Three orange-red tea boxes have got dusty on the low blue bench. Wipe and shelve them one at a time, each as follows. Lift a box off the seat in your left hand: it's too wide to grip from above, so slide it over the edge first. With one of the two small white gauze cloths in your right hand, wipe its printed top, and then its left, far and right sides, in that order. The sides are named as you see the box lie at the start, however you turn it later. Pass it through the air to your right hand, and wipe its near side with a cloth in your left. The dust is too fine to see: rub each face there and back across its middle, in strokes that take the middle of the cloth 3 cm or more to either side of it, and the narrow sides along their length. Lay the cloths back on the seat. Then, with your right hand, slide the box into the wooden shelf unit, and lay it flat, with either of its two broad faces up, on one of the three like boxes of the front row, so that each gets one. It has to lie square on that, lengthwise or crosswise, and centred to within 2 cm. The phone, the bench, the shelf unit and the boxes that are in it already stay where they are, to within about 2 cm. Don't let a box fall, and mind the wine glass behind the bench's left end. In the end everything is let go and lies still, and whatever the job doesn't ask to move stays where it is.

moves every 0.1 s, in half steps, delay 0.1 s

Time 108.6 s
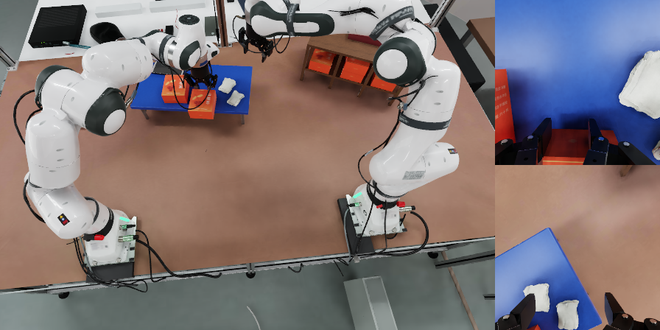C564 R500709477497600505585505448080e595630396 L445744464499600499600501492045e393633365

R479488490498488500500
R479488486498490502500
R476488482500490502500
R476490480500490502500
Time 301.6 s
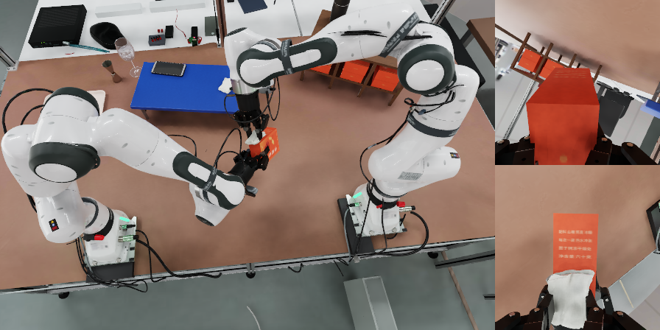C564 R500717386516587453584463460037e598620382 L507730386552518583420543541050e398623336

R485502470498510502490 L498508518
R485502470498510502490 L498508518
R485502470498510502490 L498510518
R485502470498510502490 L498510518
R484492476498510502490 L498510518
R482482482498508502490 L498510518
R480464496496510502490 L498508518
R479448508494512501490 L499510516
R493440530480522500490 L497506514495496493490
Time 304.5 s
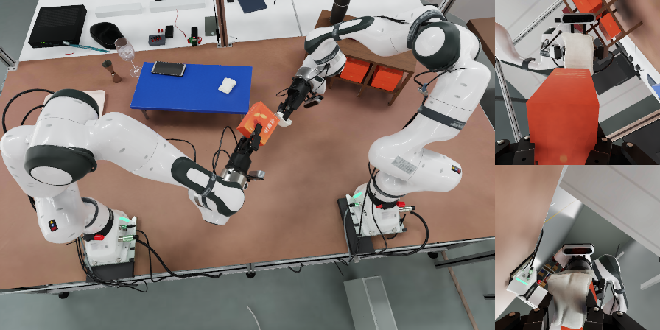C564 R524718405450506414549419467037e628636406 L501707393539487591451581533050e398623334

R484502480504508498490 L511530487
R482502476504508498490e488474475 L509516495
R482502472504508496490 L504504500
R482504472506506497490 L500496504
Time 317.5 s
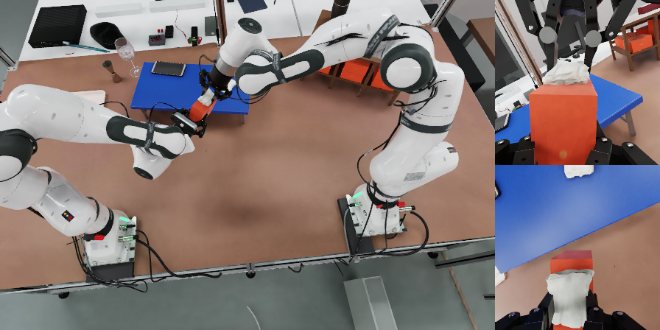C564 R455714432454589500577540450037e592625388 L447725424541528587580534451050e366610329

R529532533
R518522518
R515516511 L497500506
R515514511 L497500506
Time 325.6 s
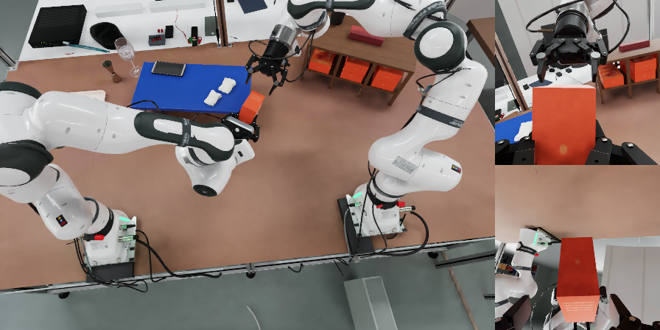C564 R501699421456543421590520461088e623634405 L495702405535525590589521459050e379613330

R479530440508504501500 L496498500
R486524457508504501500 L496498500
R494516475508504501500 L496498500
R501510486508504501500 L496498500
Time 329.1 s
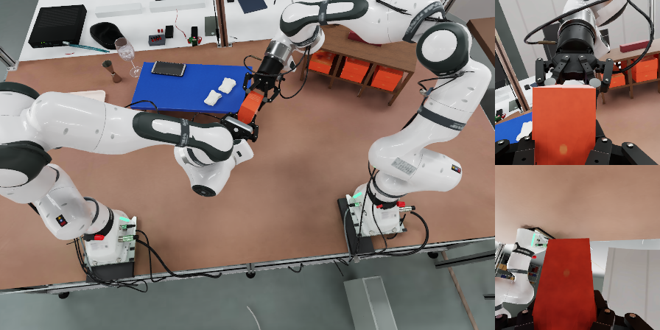C564 R496704411454544423589522460055e621629400 L494702405535525590589522460050e378613330

L504500498
L506500499
L506500499
L506500499
L506500499
L506500499498502500528
L506500499500502500528
L506500499500502500528
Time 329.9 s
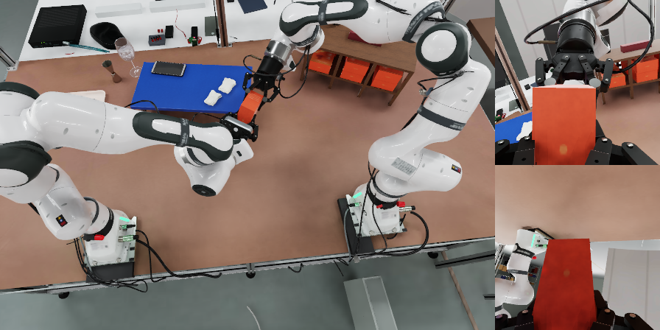C564 R496704411455545423589521460055e620630400 L494702405535525590589521460053e378613330

L504500498500502500522
R506502499 L502500500500500500510
R508504501
R510504501
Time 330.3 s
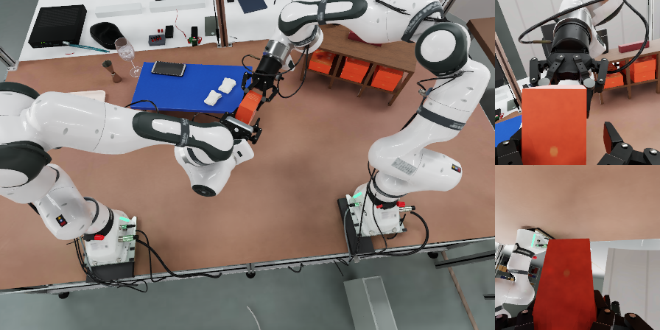C564 R495703411455545423589521460055e620630400 L495701404536525590589521459077e378613330

R508504501
R508502499500500502460
R506502497500498502460 L498502504
R506500497500498502460 L498502504
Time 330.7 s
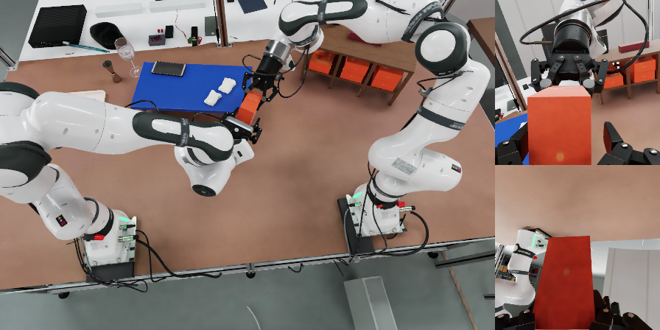C564 R495704411455545423589521460053e620630401 L495701404536525590589521459077e378613330

R505500494
R505500494
R505500494
R502498496
hold
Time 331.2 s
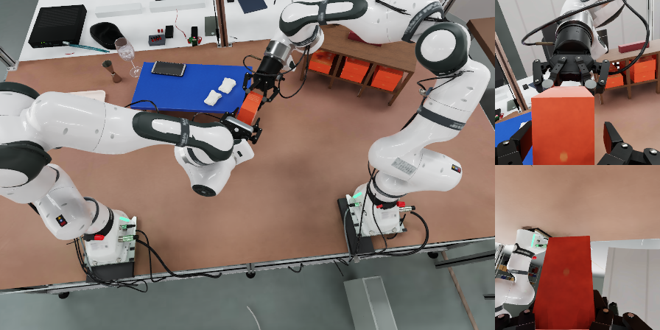C564 R496704411455544422589521460052e620630401 L495701404536525590589521459077e378613330

hold
L495498489
L490496475
R502502500 L477486446
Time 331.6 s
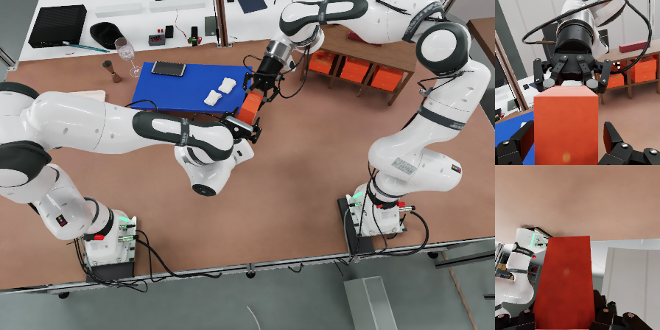C564 R496704411455544422589522460052e621630401 L495701405535525590589521459077e378612329

R502502500498502498490 L459478420500498504500
R510514503489506493490 L420472428493486513500
R516524505479510488490 L388464447490478525500
R523540510466516481490 L356464493480466538500
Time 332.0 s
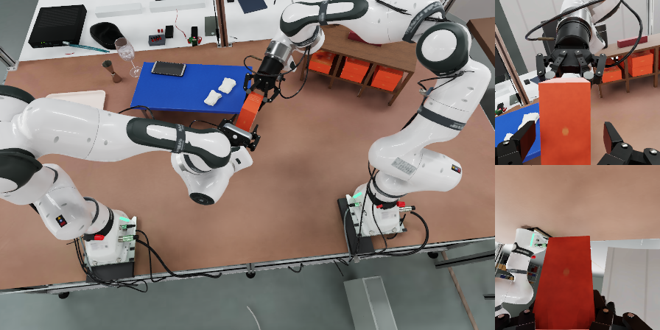C564 R497705411455544422589520460052e621630401 L491701397532530590589523461077e374611325

R527550515452522475490 L333468527471460548500
R523554516444528475490 L326480554459460550500
R517554516440532474490 L327492570449462550500
R509552515440536476490 L347514590440466545500
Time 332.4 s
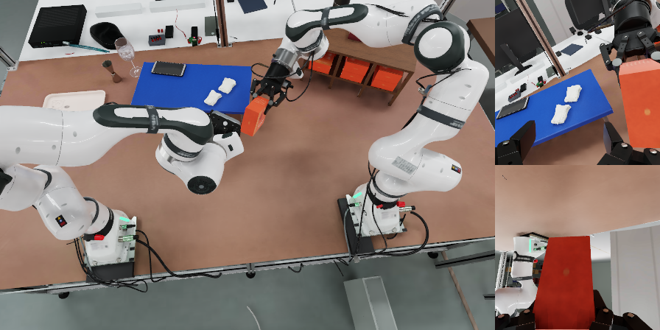C564 R503713412452534419586501449052e624634405 L469698401504548588588539474077e364609318

R505550514442538479490 L368530604432470540500
R501550516444540481490 L396548621427478531500
R498552520446544481490 L419564635422482523500
R496552522445546483490 L447580644419488511500
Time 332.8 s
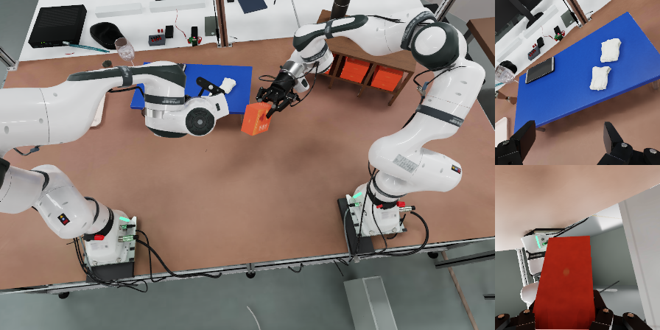C564 R506720414441516421576478439052e628641411 L446701418480572566583548473077e362609321

R496552520445546483490 L468594648418492500500
R494552520445546487490 L517606644421498487500
R492554519445546489490 L558614638426502477500
R488554519444546493490 L599618624437506468500
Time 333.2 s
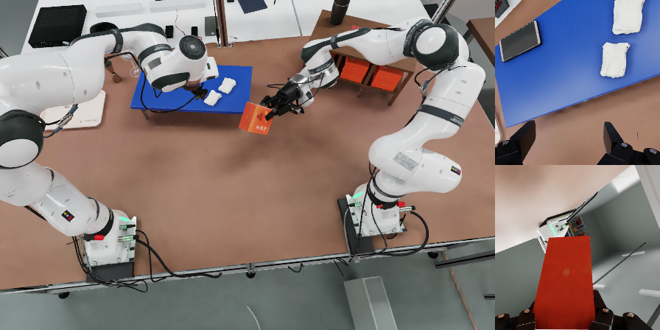C564 R506727416426500433561458432052e634647414 L436713439478593530585534459077e370613338

R488554519444546495490 L624620612443510463500
R486550519448544497490 L613612583459508466500
R488548517452540500490 L595600559470506473500
R491540511464530499490 L565584530482504482500
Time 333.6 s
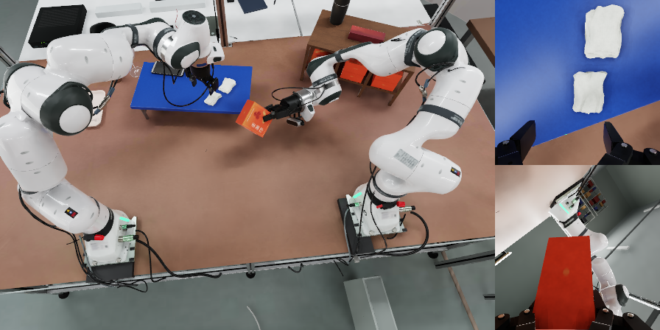C564 R504733419413485453546440435052e640656417 L448731455494600506587508451077e381624360

R493532507476522498490 L547570512489504487500
R495524506486514497490 L534558501495502491500
R498520502492510495490 L526552498495502491500
R498520500495506493490 L520538496497502494500
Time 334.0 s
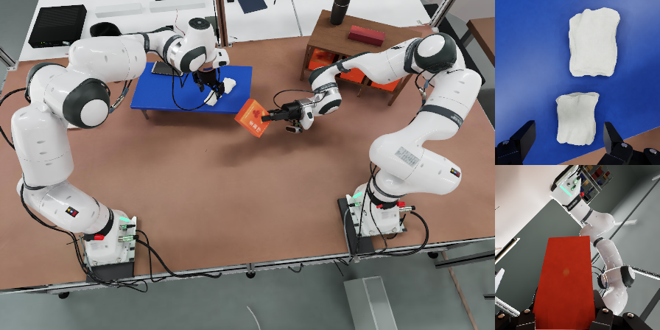C564 R503735420410477463542433438052e643663419 L453742458497600501586503450077e385631369

R498520498497504492490e488486499 L518526496497502494500
R498520498497504492490e488486499 L516516496497502494500
R500520496499502492490 L514508495497502494500
R501516494501500494490 L514504495497502494500
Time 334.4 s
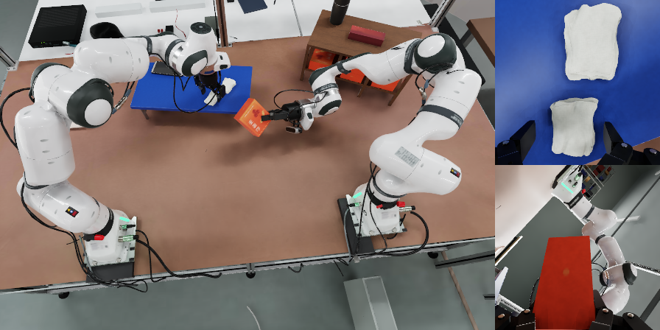C564 R503736421409477466540432439052e644663419 L453746458498600501586503450077e386633370

R501510494 L514504495497502494500
R498506496 L514504495497500494500
L513506495
L508506497
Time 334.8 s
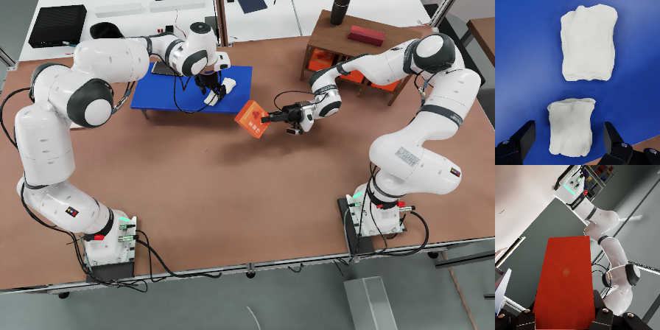C564 R503737420408478466539431439052e643663419 L454746458499600500586501449077e386633370

L504504498
hold
hold
hold
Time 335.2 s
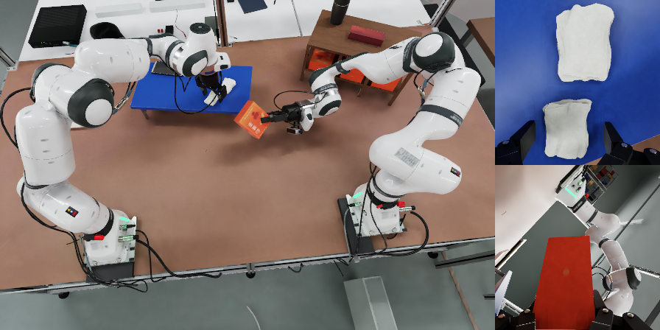C564 R503737420408480465538431438052e642661419 L455747457500600500586499450077e386633370

hold
hold
R500496498
R500496498
R500496500
R500496500
R500496502
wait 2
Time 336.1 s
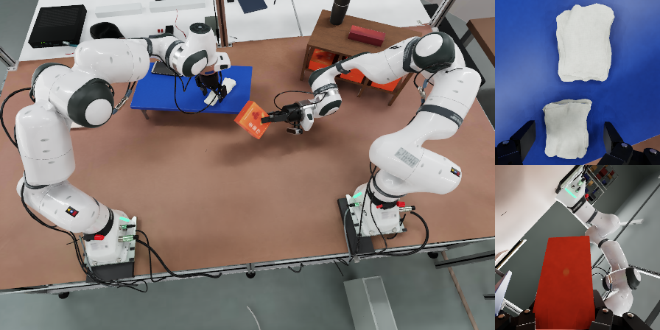C564 R503737420408480465538431438052e642661419 L455747457501600500586499450077e386633370

hold
hold
L500500500500500500460
L500500500500500500460
L500500500500500500460
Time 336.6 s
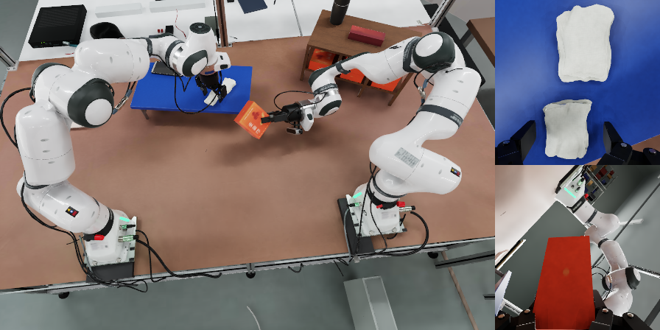C564 R503737420408480465538431438052e642661419 L455747457501600500586499450069e386633370

L500500500500500500460
L500500500500500500460
L500500500500500502462
L500500500500500502462
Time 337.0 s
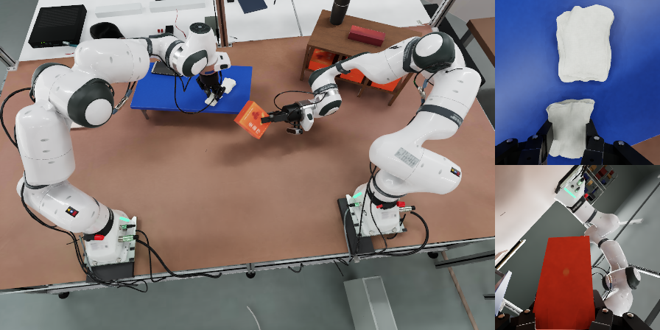C564 R503737420408480465538431439052e642661419 L455747457501600500586499450038e386633370

L500500500500500502462
hold
hold
hold
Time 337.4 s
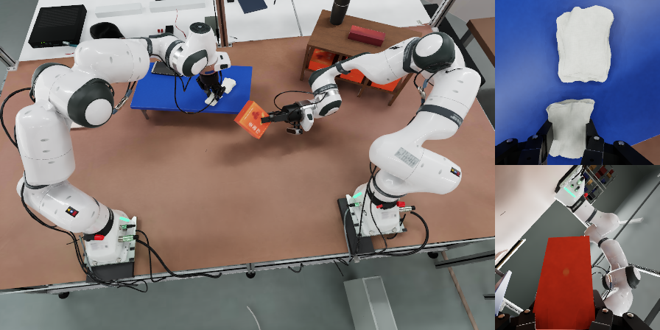C564 R503737420408480465538431439052e642661419 L455746457501600500586499450038e386633370

hold
hold
hold
L500494500
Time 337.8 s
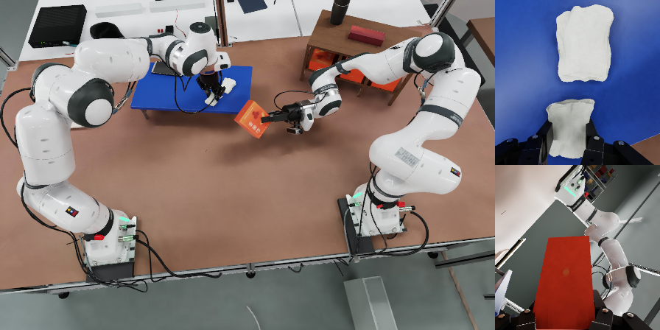C564 R503737420408479466538431439052e642662419 L455746457500600499586499450038e386633370

L500486500
L502452500500502500490
L502420498500502498490
L524400484496506484490
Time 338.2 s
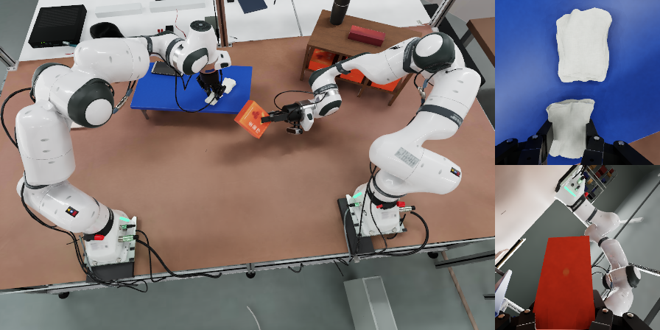C564 R503737420408479466538431439052e642662419 L456744458500600499586499449038e386633370

R500498498500502500490 L541390468493512469490
R500498500 L567402448487518449490
R500498502498504500490 L580420435482524436490
L587436428481526428490
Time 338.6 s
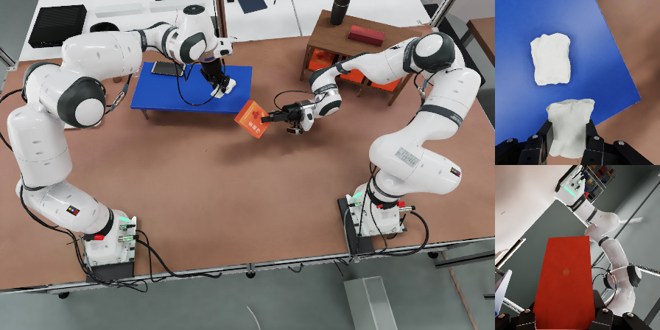C564 R503737420408479466538431439052e642662419 L466729454518598493581481444038e383630368

R502496502498506500490 L591448426483526424490
R502496502496506500490 L589454428485522426490
R502496502496506500490 L587456432485522428490
L565466448489516445490
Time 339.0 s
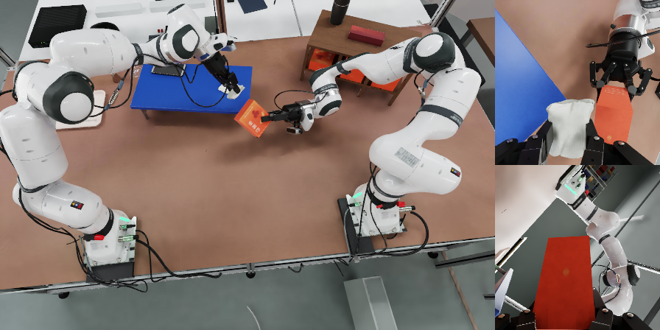C564 R503737421408479467538430439052e642662419 L483719443553581476557445439038e377628369

L547480464494510459490
R500498496 L524494480496504478490
R500498496 L509504489499500488490
L505510494
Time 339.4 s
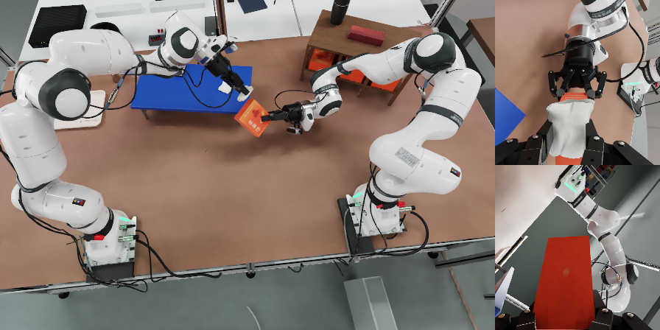C564 R503737421408478468537430440052e643662419 L492715437566568468540432438037e375629371

L506512497
L510516497
R500504500 L514520497
R498504500 L518526498
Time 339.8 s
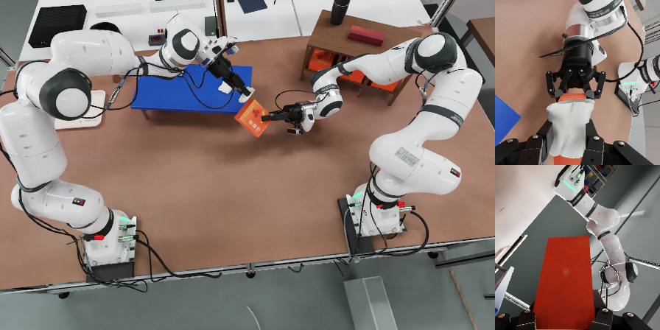C564 R504736421407478469537429440052e643662418 L493716436567567467538431438037e376630372

L522530496
L524530496
L524528496
L518520500
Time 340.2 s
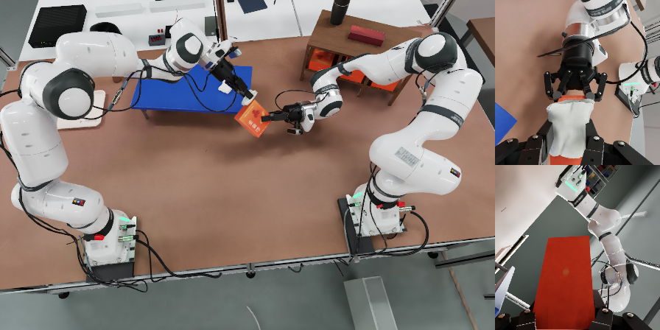C564 R504737421407479469536429439052e644662418 L496719435567567467538431439037e377631373

L512514503
L510510505
L510508505
L508508503
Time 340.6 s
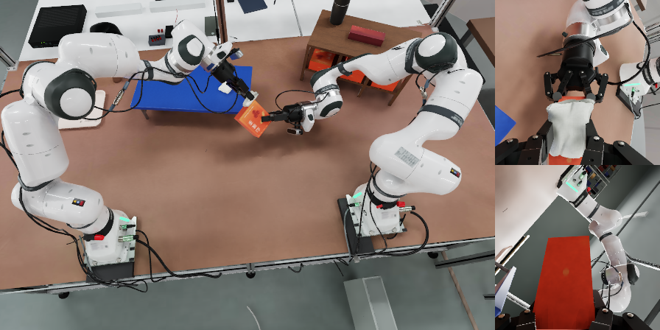C564 R504737421407479470536429439052e644662418 L497720435567567468539431439037e377631373

L506508501
R496498496 L504508498
R496496496 L504508496
R496496496 L504508496
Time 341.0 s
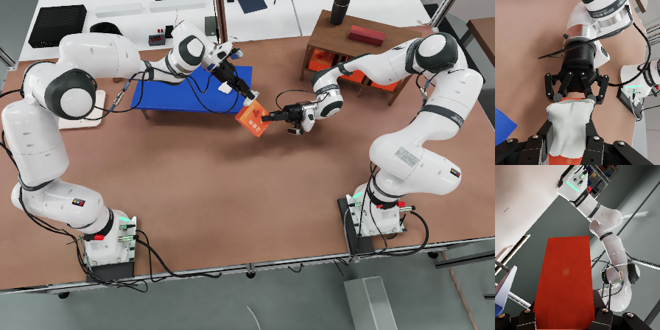C564 R504737422407479470536429439052e644662418 L497720436568567469539432438037e377631373

R496496496 L504508496
R496496496 L497510488
R496496496 L490514481
R496496496 L470522457
R496496498 L448530437502500502490
R494492499 L428538413
R495490506 L411542397501500506490
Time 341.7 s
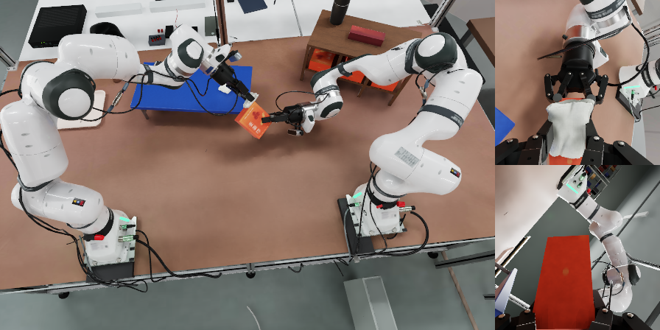C564 R504738420407480469536429440052e644662418 L496722433570565469537431438037e376630372

R499488510 L402546388501502508490
R501490514 L398546384501502508490
R504492516 L409538401501502510490
R507496515 L421530420501500510490
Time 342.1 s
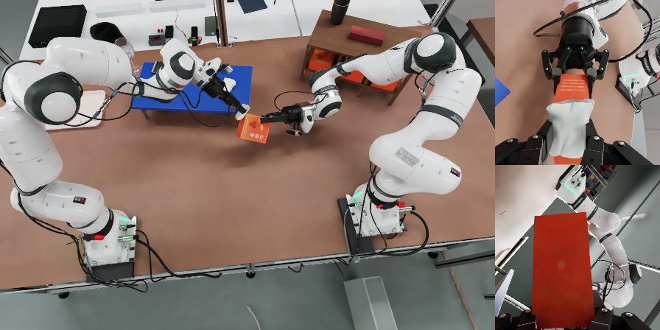C564 R503737419408479468537430439050e643662419 L487727422570565469537431438037e373624365

R509500511 L441518442499500508490
R509502509 L456510456499500506490
R508508501 L467504471
R505514492 L471498483
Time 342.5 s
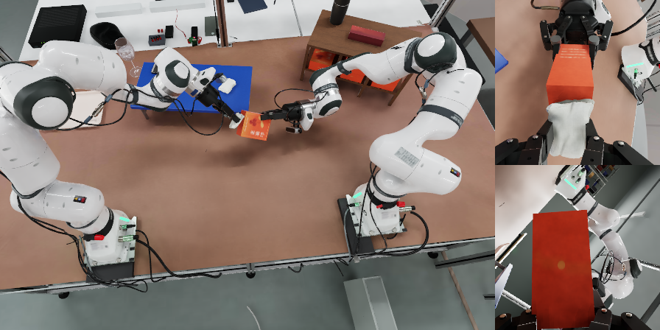C564 R503735422408477469537431438050e643662418 L482730415568566469538431438037e371621360

R503514488 L471494489
R501514486 L471492489
R501514488 L475492490
R501512492 L481492490
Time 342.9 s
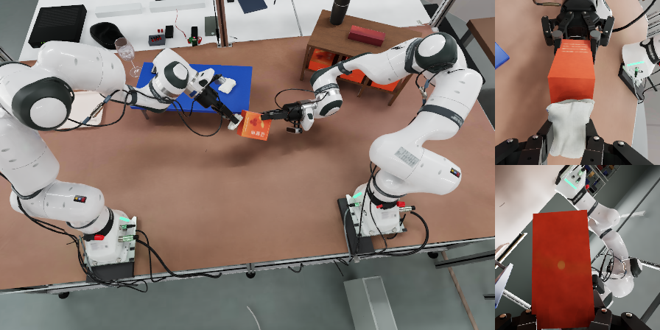C564 R503735422408477469537430439050e643662418 L481730415568566469539432438037e371620359

R500510496 L489494493
R498508500 L496498496
R498504500
L504502500
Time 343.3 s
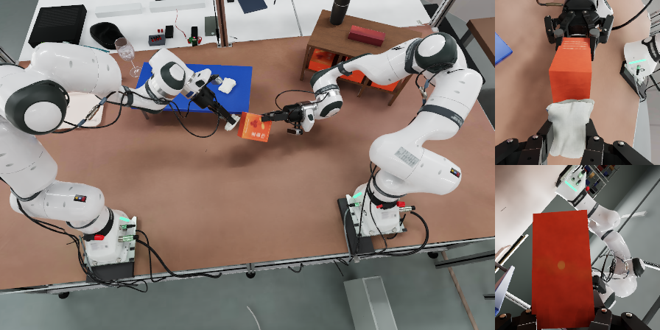C564 R504737421407478469537430439050e644662418 L478729413567568470540433437037e370618356

L506502503
L506502503
L506502503
L506502503
L506502503
L506502503
L506502503
L506502503
L506500505
L506498505
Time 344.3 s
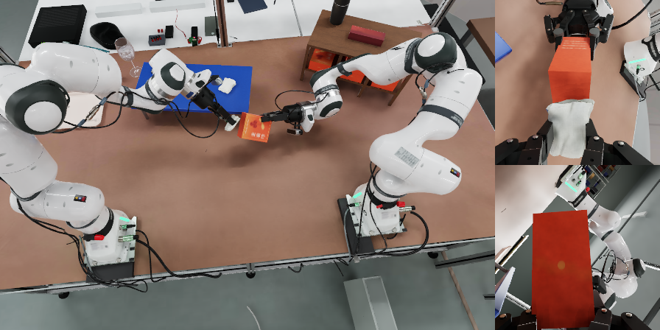C564 R504737421407479469536429439050e643662418 L478730413567567470540432438037e370618357

L504498504
hold
hold
hold
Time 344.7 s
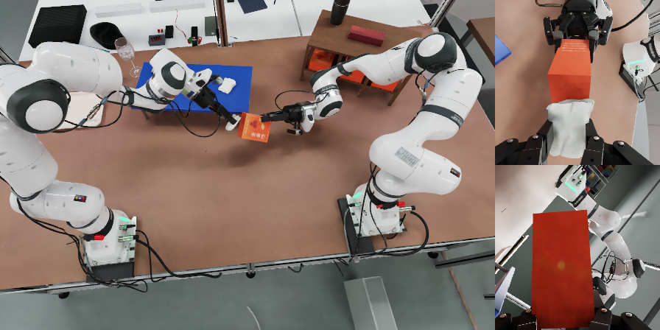C564 R504737421407479469536429439050e643662418 L479730414568567469539432438037e370619357

hold
L492494503
L485488507
L469480527503498510490
L452476546506494519490
L439480571511488537490
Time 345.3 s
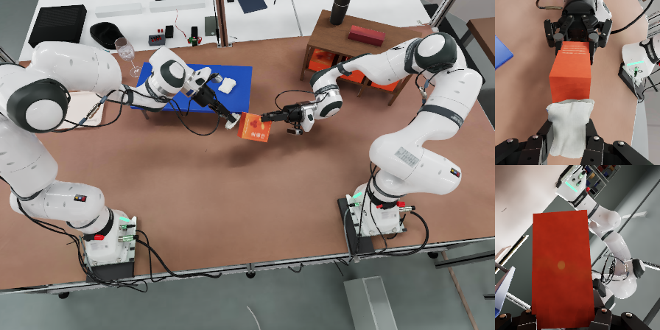C564 R504737421407479469536429439050e643662418 L478728416568567470540432438037e370619358

L432484584512484549490
L435484594515480556490
L441486597515478558490
L445492597517476558490
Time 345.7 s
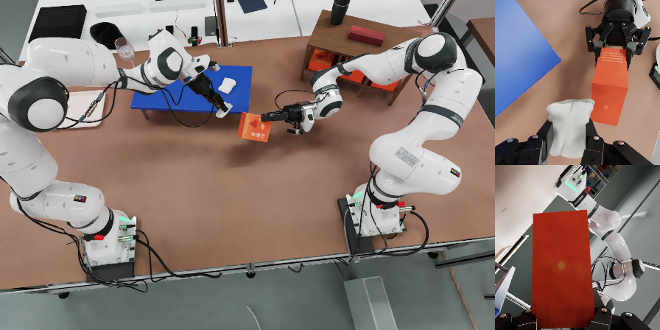C564 R503737421407479469536429439050e643662418 L468728429553582478557447437037e370619358

L449498600517476558490
R500498500502498500490 L452518604515476558490
R500494498504498500490 L456538610515476558490
R499482494512492505490 L460562609515478554490
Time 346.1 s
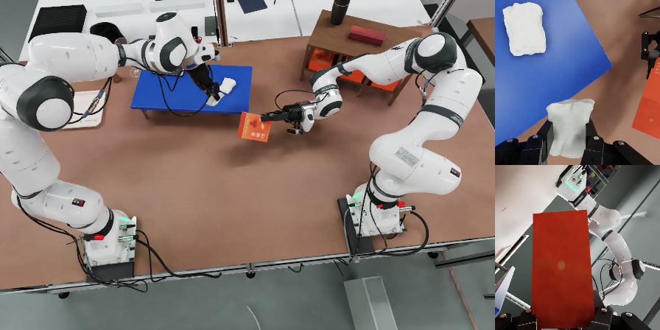C564 R503737421407479469536430439050e643662418 L459727443528596490576472441037e373621360

R497472490519486510490 L466576607513480549490
R497460484527480515490 L478574582511484537490
R498452482530476519490 L488564561510488527490
R500448480532476519490 L496548540508492517490
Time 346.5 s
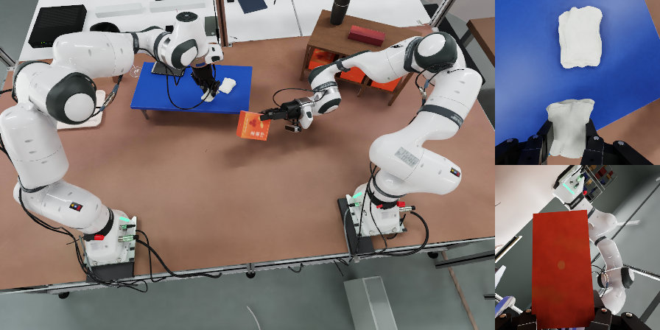C564 R502733420410478462542436436050e642661418 L452738456507600496584492446037e379629369

R502448480532474521490 L498534524509494513490
R502450480534474521490 L498522518507494509490
R504450480534474521490 L501516516509496507490
R504452480534476521490 L503508516510496505539
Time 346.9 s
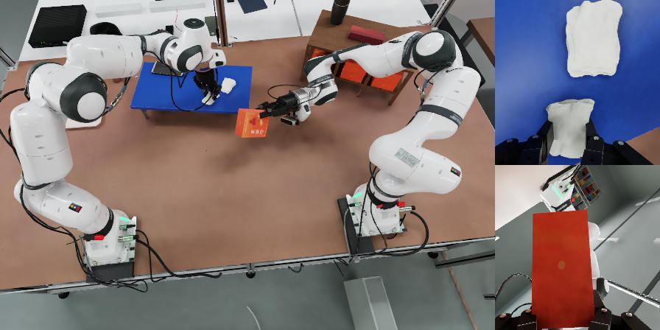C564 R501725418417477448555450433050e639659418 L452746458503600495585495448037e382633373

R504454480534476523490 L503502516510496505539
R506454480536476523490 L503498516510496505539
R506456482536476523490 L503498516510496505532
R507456485536476523490 L503482516510496505520
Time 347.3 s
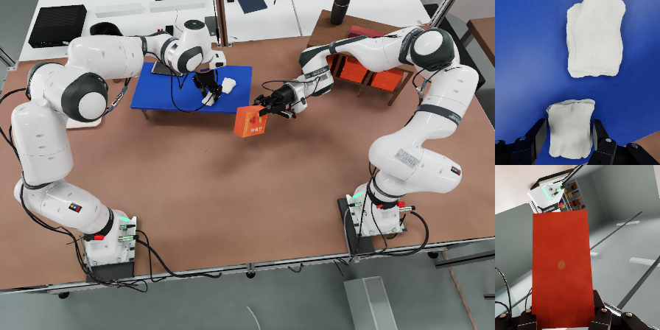C564 R499717415426479436567466434050e636657418 L452747458503600495585495448062e382634373

R507456487534476523490 L503466516510496505507
R509458487534476523490 L503432512510496505500
R509458489534476523490 L497402508508498505500
R509460489534476523490 L473380485513498515500
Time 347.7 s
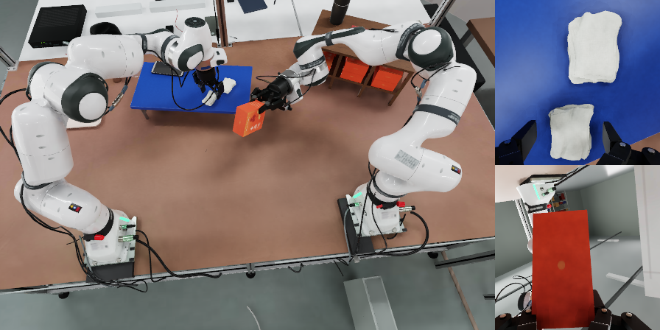C564 R498709413437484424577483439050e632654418 L453743460503600497586496448075e382633372

R509460491534476525490 L453366466520498524500
R511462493536476525490 L422368429535496535500
R511462493534476525490 L397376398546496542500
R510466497532478523490 L402390360558496542500
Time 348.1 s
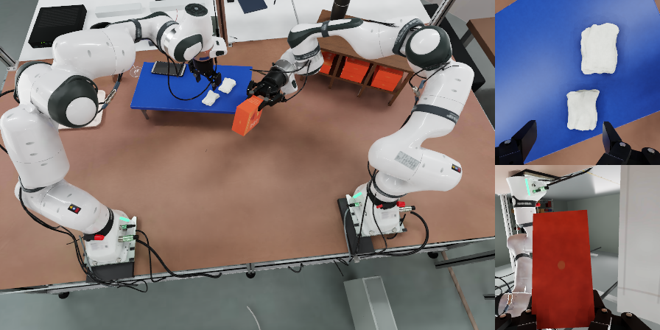C564 R497701410447491415585500447050e628652418 L449726458492599508585511449075e380626363

R512472499530478521490 L413396335567498536500
R514484503523484516490 L453408317574500525513
R515496507515490513490 L487420310575506513513
R519506510509494511490 L512430310574510499513
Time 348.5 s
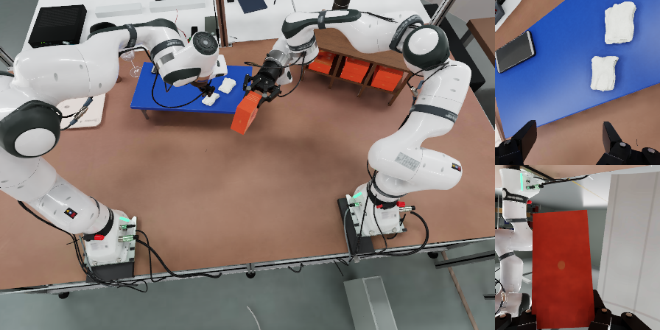C564 R496695408456498410589512456050e624650417 L442711438473588538581542459081e373613340

R523512512505496509490 L525436318573514491500
R523512514503496508490 L532438328572518481500
R523512514503498506490 L535438337569522472500
R521512514503498506490 L561448361564528462500
